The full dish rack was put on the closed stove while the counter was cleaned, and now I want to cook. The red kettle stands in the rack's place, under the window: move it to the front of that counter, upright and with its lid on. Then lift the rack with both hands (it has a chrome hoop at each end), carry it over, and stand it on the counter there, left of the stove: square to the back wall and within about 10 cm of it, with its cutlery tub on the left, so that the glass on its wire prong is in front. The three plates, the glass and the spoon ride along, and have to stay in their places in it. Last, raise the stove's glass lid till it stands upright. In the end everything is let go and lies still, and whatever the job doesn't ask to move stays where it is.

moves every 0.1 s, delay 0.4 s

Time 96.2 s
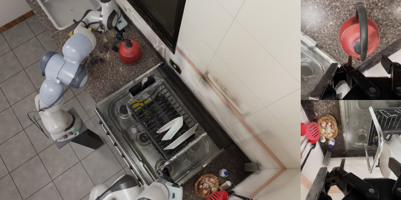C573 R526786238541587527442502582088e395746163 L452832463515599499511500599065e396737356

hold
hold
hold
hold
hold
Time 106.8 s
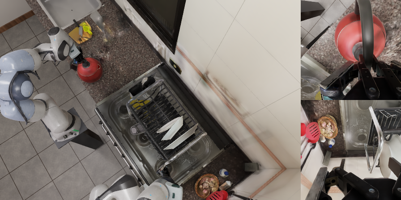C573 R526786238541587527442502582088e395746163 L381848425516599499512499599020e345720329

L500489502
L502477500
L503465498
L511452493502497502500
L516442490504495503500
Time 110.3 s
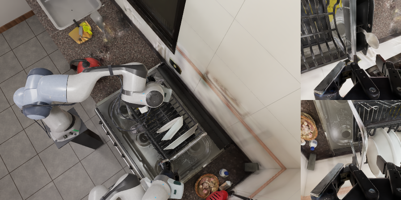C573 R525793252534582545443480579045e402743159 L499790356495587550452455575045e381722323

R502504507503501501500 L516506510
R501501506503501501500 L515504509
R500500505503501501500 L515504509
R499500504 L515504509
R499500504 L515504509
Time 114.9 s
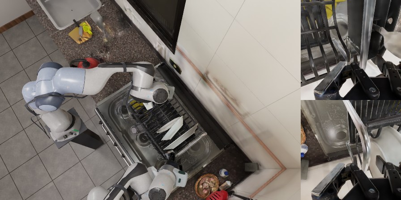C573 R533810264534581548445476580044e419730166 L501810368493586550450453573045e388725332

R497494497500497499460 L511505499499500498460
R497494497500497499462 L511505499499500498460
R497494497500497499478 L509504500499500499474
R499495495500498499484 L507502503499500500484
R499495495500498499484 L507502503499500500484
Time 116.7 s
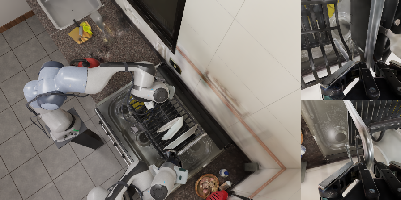C573 R532813265532582547444476579017e422728167 L503813368494587549449455573017e390726333

R503448498505501493490 L492449502503499497490
R504450499505501493490 L491451502503499498490
R505455500504501493490 L489455503503500498490
R505459500504501493490 L488459503503500499490
R506462500504501494490 L488462503503500499490
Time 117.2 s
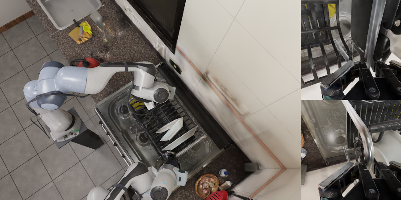C573 R530810263529583547444475579017e419730166 L504810367495587549449456574017e390726333

R506463500504501494490 L488464503503500499490
R506464500504501494490 L488464503503500499490
R507464501504501494490e485509496 L488464503503500499490
R507466500504502494490e485508496 L489465503504500499490
R506473499503502495490 L490469502504501499490
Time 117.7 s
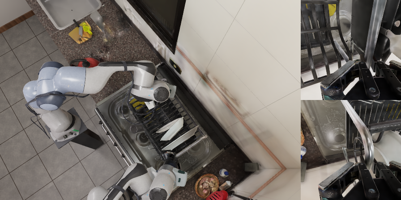C573 R529808263530583547443475579017e416732164 L504808366495587549448456574017e389725332

R505483499502502497490 L492477502504501499490
R504493498 L494486502503501500490
R505499499 L495494503
R506502499 L497499503
R506502499 L497499503
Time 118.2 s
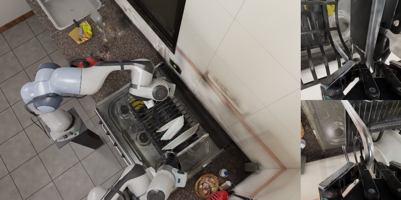C573 R530799263534580550442476578017e414733163 L502801366496587550447456573017e387724330

R507502499 L498499503
R507502499 L498499503
R505502503 L496499507
R503502507 L494499511
R498502518 L489499522
R494502528 L485499532
R488502544 L478498548
R484503556 L473497560503501498490
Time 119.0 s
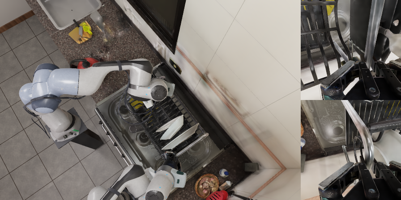C573 R529798264534580550442476578017e412734163 L502799367496587550448455573017e385724329

R481504569 L468496572503500497490
R479505577 L464496579503500497490
R479505581 L462496583504500497490
R480505582 L463496584504500497490
R481505581 L464497583504500497490
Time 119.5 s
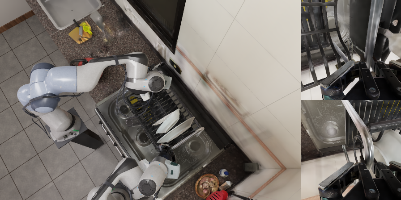C573 R521798277535580549443477579017e413732167 L495800380494587549449455574017e382723330

R482506580 L465497582503500496490
R483506579 L467498581503501496490
R485506578 L470498580503501496490
R486506577 L472498580503501495490
R487506576 L474498579502501495490
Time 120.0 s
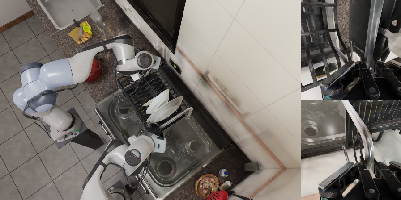C573 R507797306535580549442477578017e420725180 L481800409493587549449454573017e377721331

R488507576 L476500579502502496490
R488509576 L479503580502502496490
R488510577 L482505581501503496490
R487510578501502503490 L485505583501503496490
R486509579501502504490 L487505585501503496490
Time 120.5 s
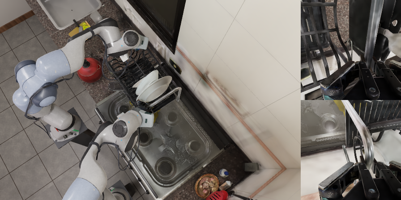C573 R493797334535579550441478578017e426721199 L465799437493586550448454572017e375722335

R485508580502501505490 L488504586501503496490
R484507582502501506490 L488504588502503496490
R483508584502500507490 L487504591503503496490
R481512587502501508490 L485505594503503496490
R476516588501501507490 L484507596503502496490
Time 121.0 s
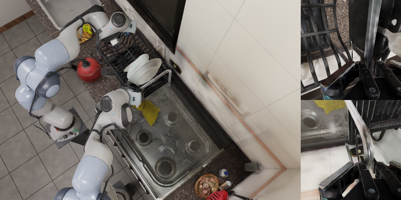C573 R481799360540578548441481579016e441722217 L451800463492587549448454572017e375724345

R473518588501502505490 L483510597503502495490
R470519586501503504490 L484512596503502495490
R471523580501503503490 L486516591503502495490
R473529574501503502490 L489521586504501496490
R477540564500503502490 L493530576504501496490
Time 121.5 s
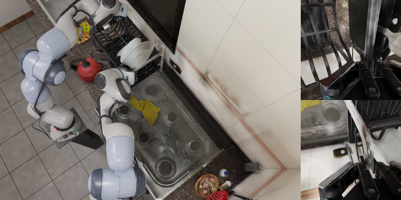C573 R472798388536579550440478577017e464732238 L438800489492587549449455573017e376730359

R481549555 L496538567503501497490
R486559542 L501547554503500497490
R489567532 L505553544503500497490
R492569522 L509553534504501496490
R493569515 L512551527505501496490
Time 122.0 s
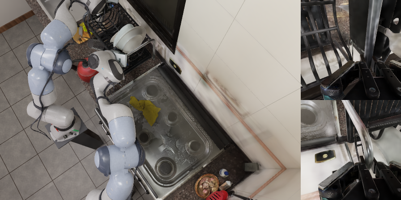C573 R461801412534579550443475578017e463750260 L427805513494587549449455573017e377741374

R494561509 L512541522505501496490
R493555506 L512533519505500497490
R492545503 L511523516506500497490
R491538502 L510516515506500497490
R490533501 L510511514506500497490
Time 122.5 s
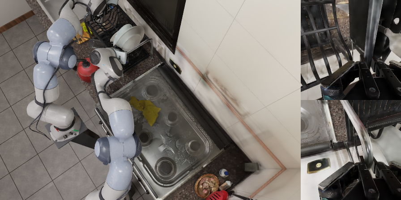C573 R460816420533580549444475579017e459762269 L425822521494588547449457574017e378750382

R490531501 L509509514506499498490
R490531500 L509509514506499498490
R490531500 L509509514506499498490
R490531500 L509509514506499498490
R490531500 L509509514506499498490
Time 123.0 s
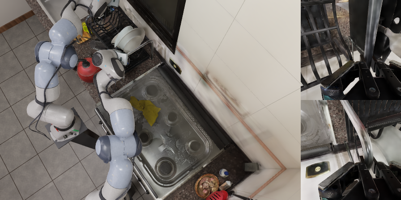C573 R460820420533580550444475579017e460764271 L426826521495588547449457575017e378752384

R490531500 L509509514506499498490
R490531500 L509509514506499498490
R490532500 L509510514506499498490
R490533500 L509511514506499498490
R489536500 L509513514506499498490
R490538500 L509516514506499498490
R490542500 L509520513506499498490
R490545500 L509523513505499498490
R490545499 L509523513505499498490
R490545499 L509523512506499498490
R490542499 L509520512506499498490
R490539498 L509517512506499498490
R489536498 L509514511506499498490
R489534497 L509512511506499498490
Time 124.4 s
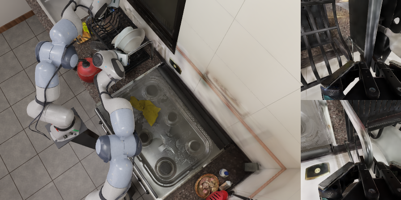C573 R460823421533580550444475579017e460765271 L426829522495588547449458575017e378753385

R489533497 L509511511506499498490
R489533497 L509511511506499498490
R489533497 L509511511506499498490
R489533497 L509511511506499498490
R489533497 L509511511506499498490
R489533497 L509511511506499498490
R489535497 L509511511506499498490
R488536497 L510511512506499498490
R486540497500500497490 L511512513507499498490
R485543497499500497490 L512513513508499498490
R483548497499500497490 L514515514508499498490
R481551496498500497490 L515516514509499498490
R480553495498499497490 L516516515509498497490
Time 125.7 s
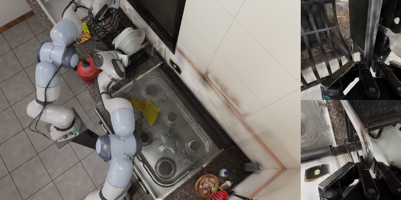C573 R461825421534580550444475579017e459766272 L426830522496588547449458575017e378754385

R479554495498499497490 L517515515509498497490
R480553494498498497490 L517515514509498497490
R480552494497498497490 L517514513509498497490
R481551493497498497490 L516514512508498497490
R481550493496497497490 L516514511508498497490
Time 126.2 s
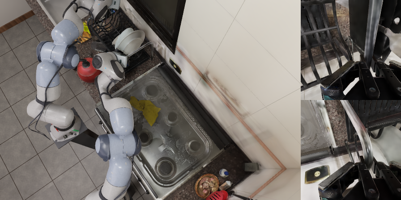C573 R460829422535579550445474579017e458768273 L426833523496587549449456574017e379755386

R481550494497497497490 L515515510508498497490
R480551495496497498490 L515517508507498497490
R480551496496497498490 L515519506507498497490
R480552496496497498490 L515521505506498497490
R480550497496497498490 L515522504506498497490
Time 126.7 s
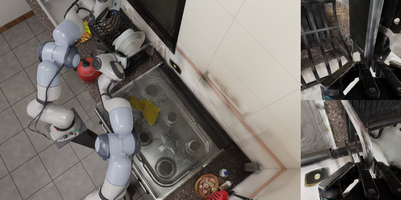C573 R459832422536578551445474579017e458769273 L427835524496586551449455573017e380756386

R480550497496497498490 L515522503505499497490
R480549497496497498490 L515522502505499498490
R481548496496497498490 L515521502504499498490
R481547496496497498490 L515521501504499498490
R481547496496497498490 L515521501504499498490
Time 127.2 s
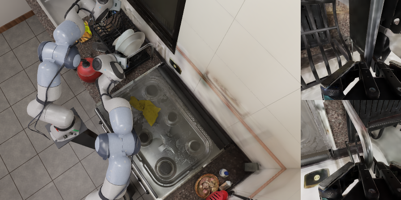C573 R459834423536578551445474579017e457770274 L427835525496585552449453572017e380756386

R481547496496497498490 L515521501504499498490
R482545495497498499490 L515520500503499498490
R482545495497498500490 L515521500502499497490
R482545495496498501490 L515521499502499497490
R483545494496498502490 L514520498501499497490
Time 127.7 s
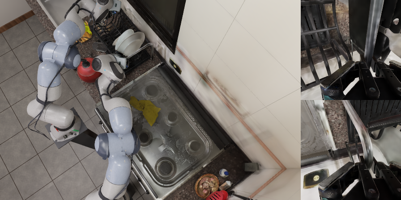C573 R459835423537578551444475579017e457771274 L427835525496584554449452571017e380756386

R500500500500500500490 L500500500500500500490
hold
hold
hold
R500501500500500500523 L500500500500500500523
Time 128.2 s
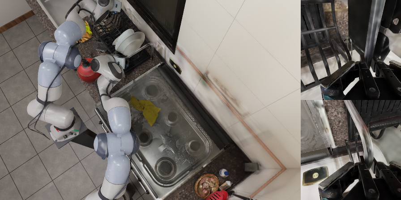C573 R458835424540576552443476579017e456771274 L428835526496583556449450570017e381757386

R500501500500500500523 L500500500500500500523
R500501500500500500523 L500500500500500500523
R497505498499500501514 L500502498499500500516
R493514495498499502500 L502507494
R492519494497499502500 L503509493
R493518495497499502500 L503509493
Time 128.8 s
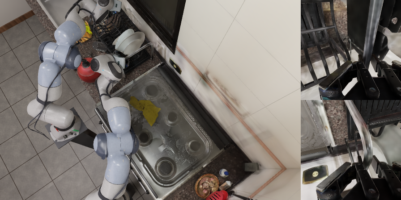C573 R460831425541574553444475579038e456771274 L427834527496582557448449569037e381757386

R495514496498499502500 L503509494
R498508498 L502507495
R499503500 L501505496
L500502498
R501498501
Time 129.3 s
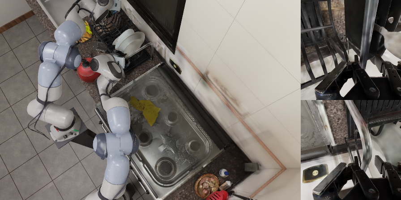C573 R459834424540575552443477579040e455770274 L428834527496582557449449569041e381756386

R499495498 L500496498
R498492495 L500493496
R493482488 L500483489
R488473481 L500474483
R483466468498499498500 L499463475
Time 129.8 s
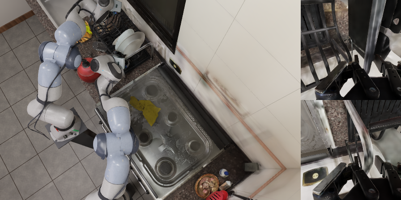C573 R458835424540576552443476579040e455770274 L428835526496583556449450570041e381756386

R481463457497497495500 L499455467
R482471441494494490506 L497452461
R484481428491491485506 L496453458
R487493415488487479512 L491458455
R490500407487483475506 L488463453
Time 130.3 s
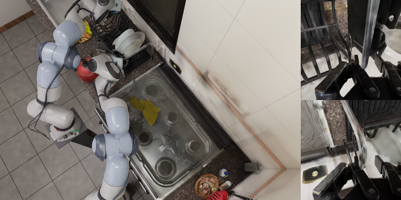C573 R453828421539575553441475577040e455763270 L429828523497582557449450570041e380751382

R494502403486480471512 L483468451
R496502402486478469506 L479471449
R496500404487477468512 L477473447
R495498407488476468506 L476473447499498498500
R494496409488476469512 L476475450499498498500
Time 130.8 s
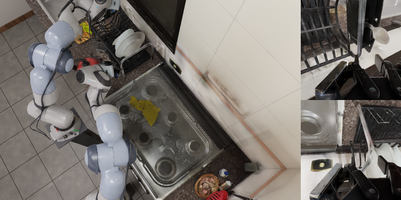C573 R445826396545574550428497569052e453744256 L428812511496582557451449570041e377739371

R493494411488476469506 L477476454499498498500
R496490438492482476512e480475448 L482484467499498498500e486482466
R500486464497487483506e487484464 L487490479e489489478
R503483487500492489506e493491479 L492496488e492494489
R504484501501494493500e497496490 L496499494e493497495
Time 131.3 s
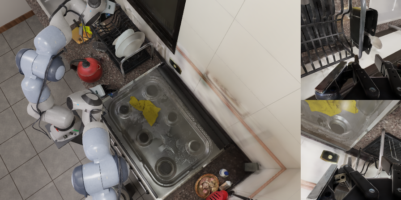C573 R440832363555568549417534545070e447729239 L422803496495583556451449570041e372728358

R503486506501495494500 L497500497
R502488508501496495500 L497498498
R501489506502497496500 L497497498
R500490505502498497500 L498497498
R499492503 L500497498
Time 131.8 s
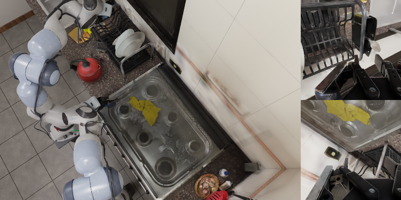C573 R440831352558564551418544537076e442724229 L419801491495583555450450571041e369725352

R499495502 L500498498
R500498501 L500499498
hold
hold
hold
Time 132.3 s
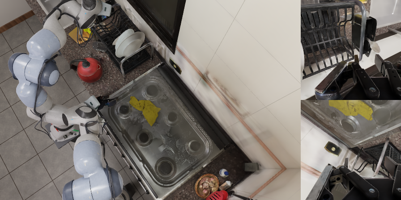C573 R440828354558561554419547535076e442724228 L418800491496583555449450570041e368725351

hold
hold
hold
hold
hold
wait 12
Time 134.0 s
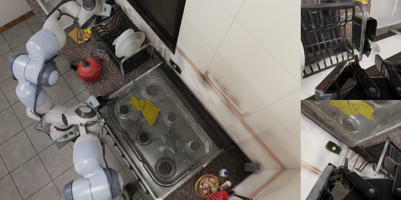C573 R440828354559561554419547535076e442724228 L418800490496583555449451570041e368725351

hold
R501499494499499499512
R502499488498498497512
R506499472496494493512
R509499456494491489500
R510499436492487484500
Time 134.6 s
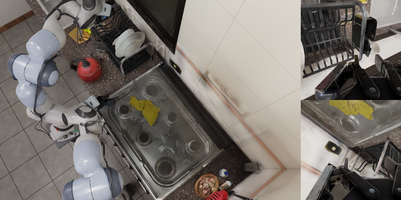C573 R440828354558561554419547535076e442724228 L418800490496583556449450570041e368725351

R510496422490484481500
R506495413489482478500
R503496410489480476500
R496501414490480475500
R491507420490480475500
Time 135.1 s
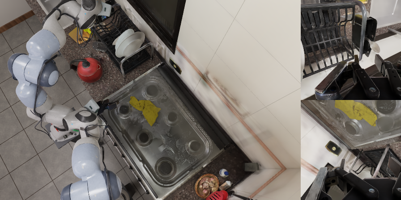C573 R441832344560559555422558523088e440722221 L418800490496583556449450570041e368725351

R484517433490481475500
R480525445490482476500
R478534459490483478500
R476542468490485480500
R481551478491489484500
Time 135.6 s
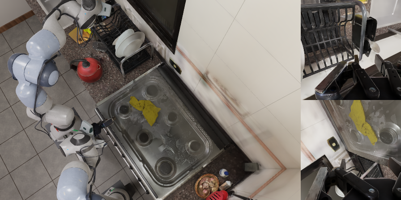C573 R437836317561550562439579496088e432719204 L418800490496583556449450570041e368725351

R485559484491493489500
R492563490493497495500
R497563495494500499500
R501554498495501500500
R504545498496502500500
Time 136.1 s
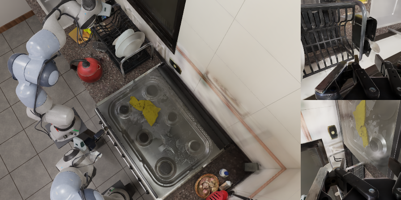C573 R428847305560539570464591480088e431721212 L418800490496583556449450570041e368725351

R505531498497502500500
R505519497
R505508496
R505501496
R505499495
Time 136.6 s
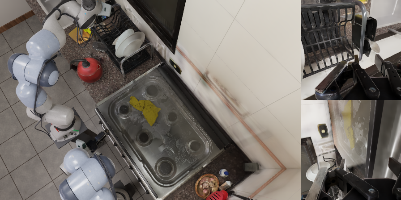C573 R427865305559542569464590475088e436729238 L418800490496583556449450570041e368725351

R505498495
R506498495
R506498495
R506498495
R505498495
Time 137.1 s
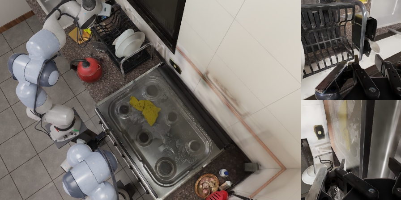C573 R426868306559543568464590474088e437732243 L418800490496583555449451570041e368725351

R504497496
R503497497
R502496499
R501496500
R500497500
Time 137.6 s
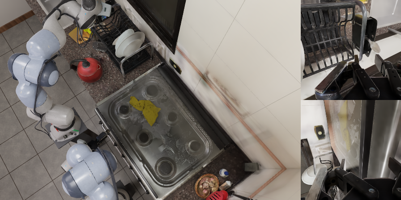C573 R427868305560543568465590474088e437731243 L418801490496583555449451570041e368725351

hold
R499501499
R499502498
R499503498
R499503498
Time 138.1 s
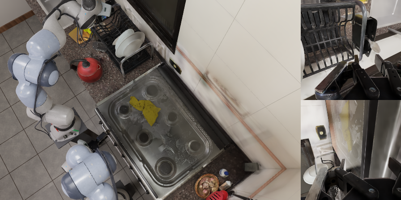C573 R428867305560542569465591475088e436731242 L418801490496583555449451570041e368725351

R499502499
R499502499
hold
hold
hold
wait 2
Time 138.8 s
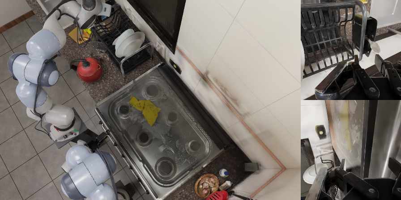C573 R428867305560542568465590475088e436731241 L418801490496583555449451570041e368725351

hold
R502500503
R505500505
R513501511
R521501517
R530501524
R534500531
R530497532
R524494531500497499500
R514486526500496499500
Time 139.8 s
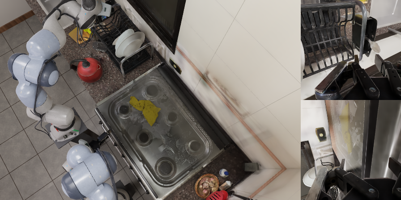C573 R432868306561542567464590475088e438731241 L418801490496583555449451570041e368725351

R507479522500496498500
R505468518500495498500
R505459515500495498500
R508444516502496497500
R510429517504496495500
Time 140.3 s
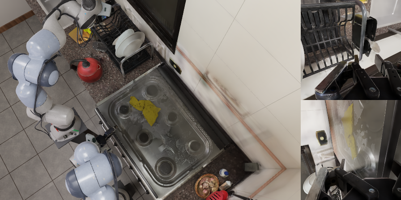C573 R440867313562543566463590476088e441729240 L418800490496583556449450570041e368725351

R513416518506497494500
R515407520508497493500
R518403522509497492500
R520402523509497492500
R523403525509497492500
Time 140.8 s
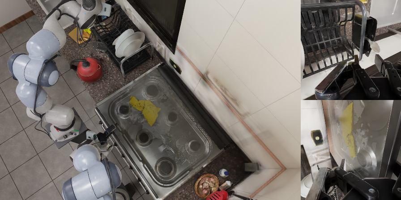C573 R441861314559551563458585469088e439725228 L418800490496583556449450570041e368725351

R526405526508497492500
R529406528507498494500
R532407530506499495500
R536407532505500496500
R539408534504500497500
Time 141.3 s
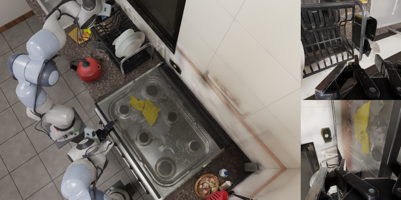C573 R444841316557550565459586469088e433720204 L418800491496583556449450570041e368725351

R542409536503501499500
R545411538502501500500
R547413540501501500500
R549416541500501501500
R550421540499501501500
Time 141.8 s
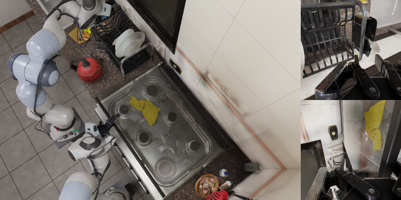C573 R449823321554555564456583466088e431720188 L418800491496583556449450570041e368725351

R551426540498501502500
R551433539497501502500
R551438538497500503500
R550445539495500503500
R550449539494500503500
